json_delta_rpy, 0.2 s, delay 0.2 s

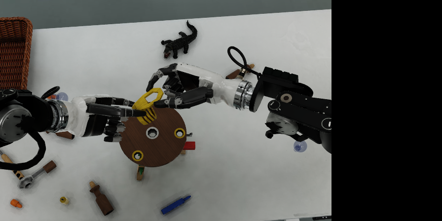R 388 10 298, -21 90 38, 92 32 -24, 27, tips -66 116 168, -74 168 184, -68 118 134, -87 121 123, -107 124 112. L 372 33 269, 1 -100 2, 51 -1 -86, 57, tips 28 106 189, 29 195 198, 38 127 148, 59 132 142, 80 136 135. Camera 102 10 931, 37 -3 -93, -9 -100 0

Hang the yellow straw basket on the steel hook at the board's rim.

{"right": {"grip": 0.00}, "left": {"position": {"x": 0.9, "y": 0.1, "z": -0.8}, "rotation": {"roll": 0.0, "pitch": 0.4, "yaw": 0.0}, "grip": 0.51, "index": {"index_x": 0.6, "index_y": -3.9, "index_z": 0.9}}}
